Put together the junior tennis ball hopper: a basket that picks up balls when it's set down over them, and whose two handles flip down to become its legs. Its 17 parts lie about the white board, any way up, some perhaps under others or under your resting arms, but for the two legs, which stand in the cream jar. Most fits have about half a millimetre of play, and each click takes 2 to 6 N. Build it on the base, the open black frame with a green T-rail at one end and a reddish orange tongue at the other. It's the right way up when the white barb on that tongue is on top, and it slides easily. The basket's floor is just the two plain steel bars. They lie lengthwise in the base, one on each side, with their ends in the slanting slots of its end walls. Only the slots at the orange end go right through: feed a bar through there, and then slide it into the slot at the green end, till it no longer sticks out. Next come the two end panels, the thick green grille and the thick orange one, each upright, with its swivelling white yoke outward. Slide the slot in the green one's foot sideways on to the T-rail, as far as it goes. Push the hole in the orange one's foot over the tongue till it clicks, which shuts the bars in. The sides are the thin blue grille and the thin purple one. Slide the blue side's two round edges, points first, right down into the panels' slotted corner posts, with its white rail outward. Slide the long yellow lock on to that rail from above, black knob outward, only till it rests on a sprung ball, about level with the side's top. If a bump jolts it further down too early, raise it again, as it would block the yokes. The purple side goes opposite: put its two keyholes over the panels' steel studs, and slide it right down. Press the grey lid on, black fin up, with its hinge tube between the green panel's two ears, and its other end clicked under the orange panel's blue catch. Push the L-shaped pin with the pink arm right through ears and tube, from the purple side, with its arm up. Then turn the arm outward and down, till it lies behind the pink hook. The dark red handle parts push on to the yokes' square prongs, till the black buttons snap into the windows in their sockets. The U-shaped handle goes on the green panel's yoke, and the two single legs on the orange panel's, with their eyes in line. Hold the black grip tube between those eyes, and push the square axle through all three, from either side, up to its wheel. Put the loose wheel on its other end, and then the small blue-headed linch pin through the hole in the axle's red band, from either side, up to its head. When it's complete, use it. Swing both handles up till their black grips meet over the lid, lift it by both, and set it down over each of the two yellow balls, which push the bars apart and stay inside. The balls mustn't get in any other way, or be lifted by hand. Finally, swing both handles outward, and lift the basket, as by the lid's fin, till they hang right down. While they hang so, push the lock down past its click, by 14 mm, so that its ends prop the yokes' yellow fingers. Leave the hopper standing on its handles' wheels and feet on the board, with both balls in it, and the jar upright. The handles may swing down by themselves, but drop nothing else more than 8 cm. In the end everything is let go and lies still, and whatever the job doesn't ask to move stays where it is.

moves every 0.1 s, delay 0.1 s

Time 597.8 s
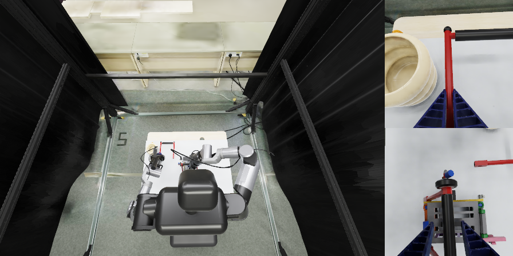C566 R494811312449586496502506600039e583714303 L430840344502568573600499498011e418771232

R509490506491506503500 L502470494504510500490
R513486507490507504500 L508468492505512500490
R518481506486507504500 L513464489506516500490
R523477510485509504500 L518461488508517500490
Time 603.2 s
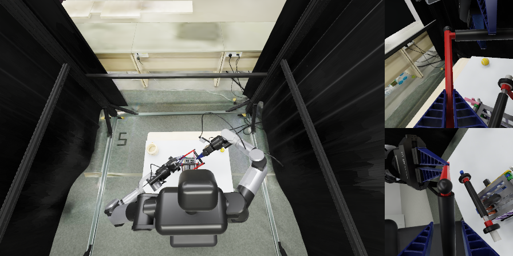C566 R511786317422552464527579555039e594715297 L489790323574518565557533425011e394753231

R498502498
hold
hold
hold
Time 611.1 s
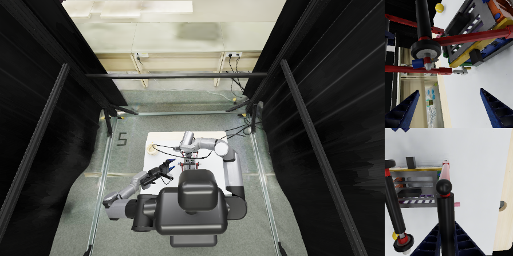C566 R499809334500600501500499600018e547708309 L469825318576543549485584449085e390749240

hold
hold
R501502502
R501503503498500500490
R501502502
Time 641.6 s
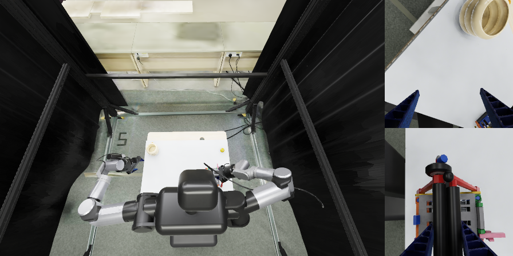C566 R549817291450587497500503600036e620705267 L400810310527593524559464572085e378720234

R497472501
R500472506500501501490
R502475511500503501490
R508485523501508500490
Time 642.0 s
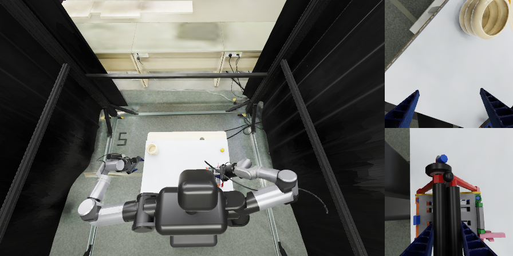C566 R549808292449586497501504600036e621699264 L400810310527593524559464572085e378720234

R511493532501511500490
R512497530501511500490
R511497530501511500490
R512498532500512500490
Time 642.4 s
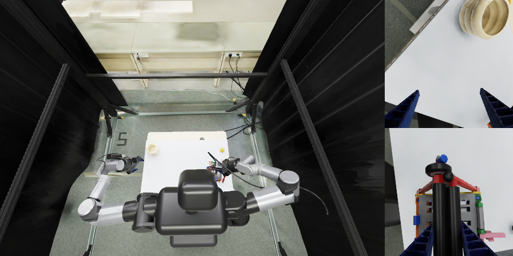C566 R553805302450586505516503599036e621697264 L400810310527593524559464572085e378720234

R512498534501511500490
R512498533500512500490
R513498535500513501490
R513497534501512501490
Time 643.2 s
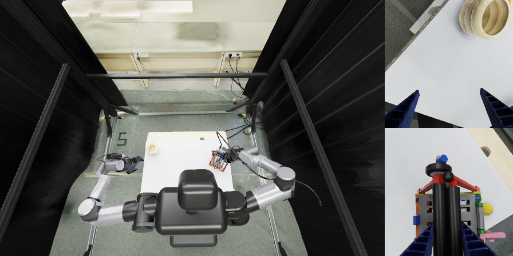C566 R564805329455587522548503588036e619700269 L400810310527593524559464572085e378720234

R513497534501512500490
R511496531501511501490
R506496521501507501490
R505497517501505500490
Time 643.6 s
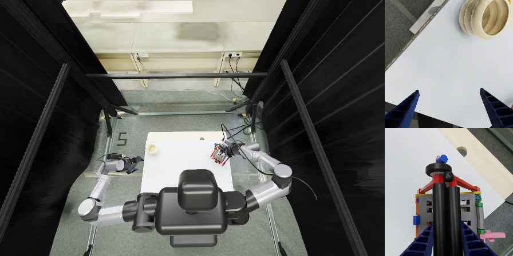C566 R568805340459586529561503579036e617702273 L400810310527593524559464572085e378720234

R505498517501505500490
R506498517501505500490
R504498515500505500490
R502498512500504501490
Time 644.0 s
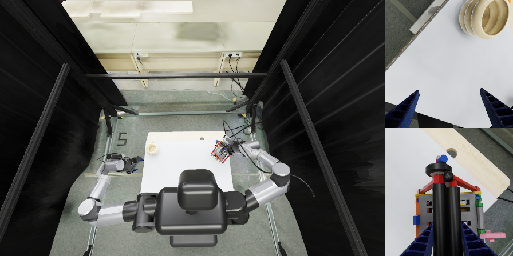C566 R570805346461587531566503575036e616703275 L400810310527593524559464572085e378720234

R502498510501503501490
R503498509501503500490
R501498507e497497505
R501500507
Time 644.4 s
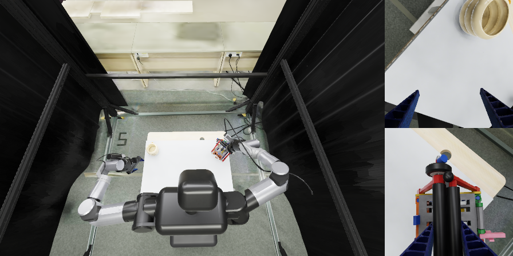C566 R571805349462586533569503572036e615704276 L400810310527593524559464572085e378720234

R501501508501502500490
R501501506
R500499503
R500498503
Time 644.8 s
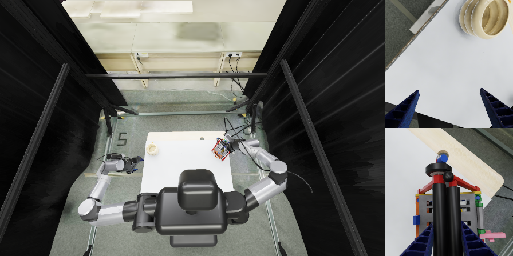C566 R572806350463586534571503571036e614704278 L400810310527593524559464572085e378720234

R500498503
R500498503
R499498502
R499498502
R499498502
R499498502
R499500503
R498501504500500501490
R499505503
R500508502
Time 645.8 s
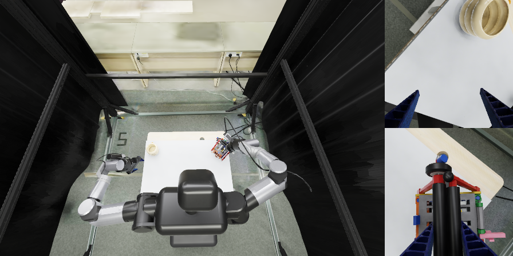C566 R572806351462586534571503571036e614704278 L400810310527593524559464572085e378720234

R500509501
R500509501
R500509500
R500509500
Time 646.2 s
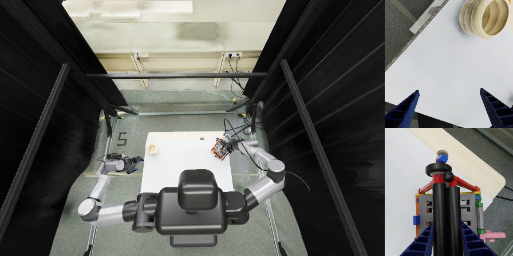C566 R571810352462586534571503571036e613707280 L400810310527593524559464572085e378720234

R501509500
R501510500
R501506500
R500504500
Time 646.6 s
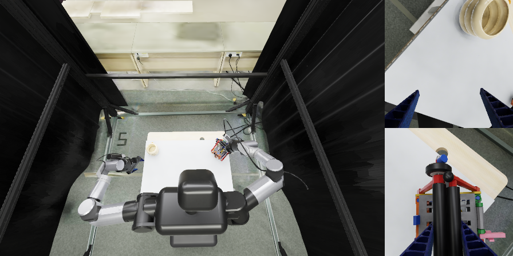C566 R571814352462586534571503571036e612709280 L400810310527593524559464572085e378720234

R501505500
R500506500
R500505500
R500504501
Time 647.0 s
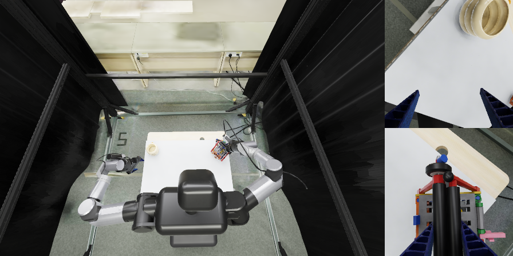C566 R572816351462586534571503571036e612710281 L400810310527593524559464572085e378720234

R500505501
R500504501
R500502501
hold
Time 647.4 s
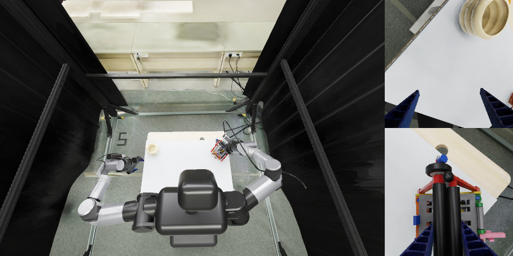C566 R572818351462586534571503571036e612711281 L400810310527593524559464572085e378720234

hold
hold
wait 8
R500497500
R500494500
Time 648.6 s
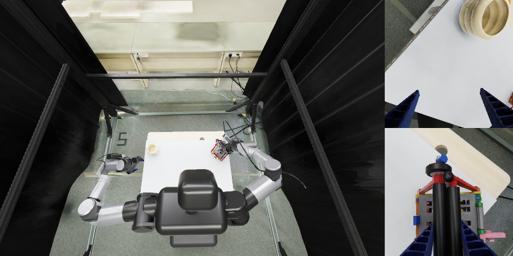C566 R572817352462586534571503571036e612711281 L400810310527593524559464572085e378720234

R500494500
R499495499
R498494498
R498493498
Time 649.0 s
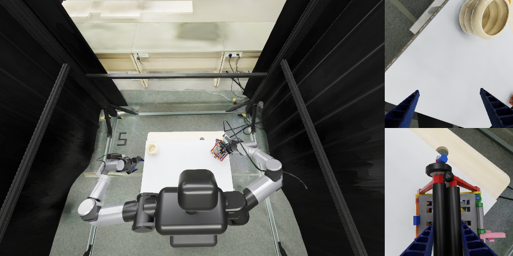C566 R571816351462586534571504571036e612710281 L400810310527593524559464572085e378720234

R498493499
R499496499
R497498498
R496499496500501500490
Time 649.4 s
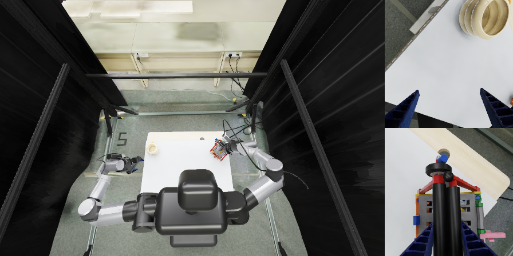C566 R570813351462586534571503571036e612709280 L400810310527593524559464572085e378720234

R494499496
R495499496
R495499496
R495499497500501500490
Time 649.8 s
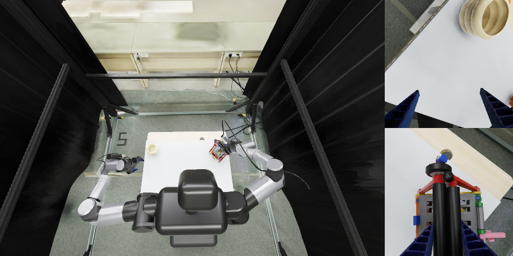C566 R567813349462586534571504570036e612707281 L400810310527593524559464572085e378720234

R494499497
R494499496
R495499496
R495499496
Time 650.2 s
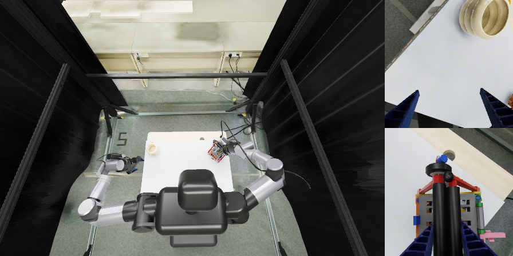C566 R565813348462586535572504569036e612706281 L400810310527593524559464572085e378720234

R495499497500501499490
R494499497
R495499497
R494499497
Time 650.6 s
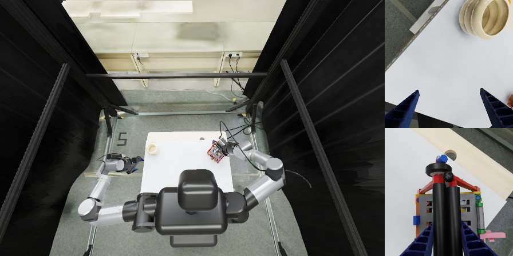C566 R563813347463586535573504568036e612705281 L400810310527593524559464572085e378720234

R494500497500501500490
R493500496e502503497
R493500495e502504497
R494500496
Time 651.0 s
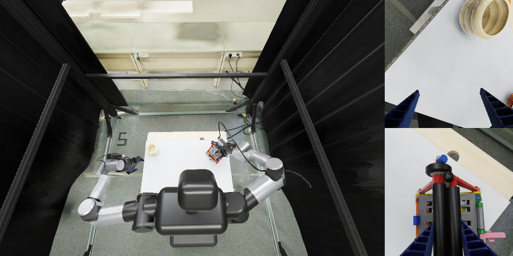C566 R560813345463586535573504568036e612705281 L400810310527593524559464572085e378720234

R494499497
R493499496
R493500496500501500490
R494501496
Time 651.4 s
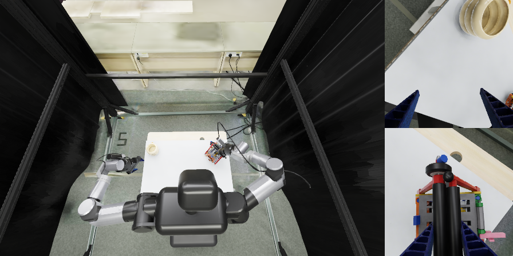C566 R558813344463586536574504567036e612706281 L400810310527593524559464572085e378720234

R493500495
R493500495
R493500496
R493500497
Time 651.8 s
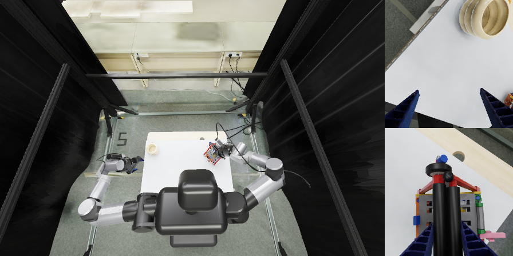C566 R555813342464586536575504566036e612706281 L400810310527593524559464572085e378720234

R492500496500501500490
R493500496
R493500496
R494500496
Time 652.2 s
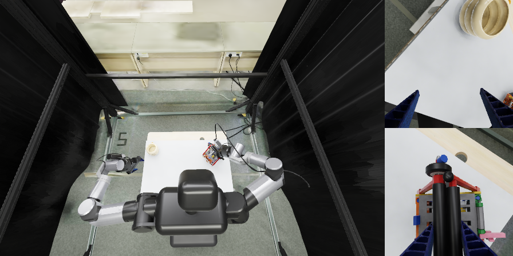C566 R553813341464586536575504566036e611707282 L400810310527593524559464572085e378720234

R493500496
R492500496
R492500496500501500490
R493500495
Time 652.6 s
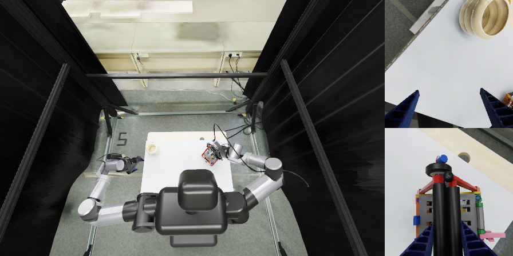C566 R550813340464586536575504566036e611707282 L400810310527593524559464572085e378720234

R493500495
R493500496
R493500496
R493500496
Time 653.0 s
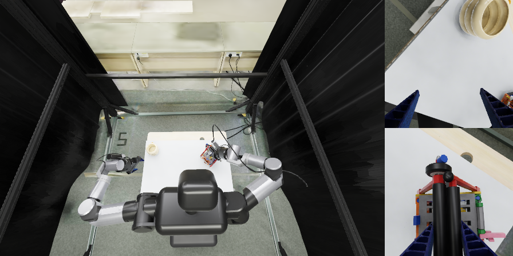C566 R548813338465586537576504565036e611708282 L400810310527593524559464572085e378720234

R492500496500501500490
R492500496
R492500496
R493500496
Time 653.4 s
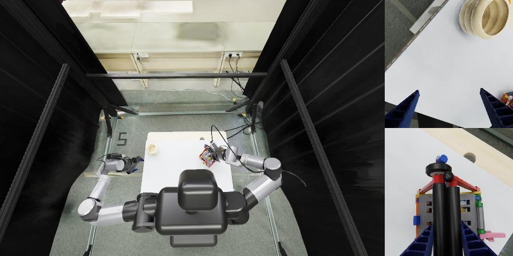C566 R545813336465586537577504564036e611710283 L400810310527593524559464572085e378720234

R494500497
R493500496500501500490
R493500496
R492500496
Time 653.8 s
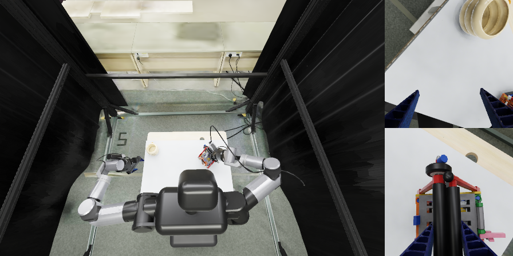C566 R542813335465586537578504563036e610711283 L400810310527593524559464572085e378720234

R493500496
R493499496
R493499496
R493500497501501500490e501510497
